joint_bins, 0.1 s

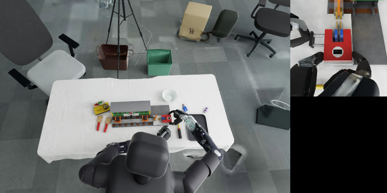R joints -54 -55 55 -72 -13 6 26, 417 -179 51, -8 61 -79, 99 13 0, 55, tips 17 4 126, 21 86 147, 6 39 86, -11 34 83, -29 33 81. L joints -51 -11 -61 -64 -132 13 -33, 346 -146 45, 92 -7 -38, 11 -90 42, 0, tips -34 22 128, -30 57 142, -11 34 85, 6 36 82, 22 39 80. Camera -10 -12 1197, 46 2 -89, 7 -100 2

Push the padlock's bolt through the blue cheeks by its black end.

128 128 128 128 128 128 128 20 128 128 128 128 128 128 128 128 128 128 128 128 128 128 128 129 128 127 127 127 128 127 0 128 128 128 128 128 128 128 128 128 128 128 128 128 128 128
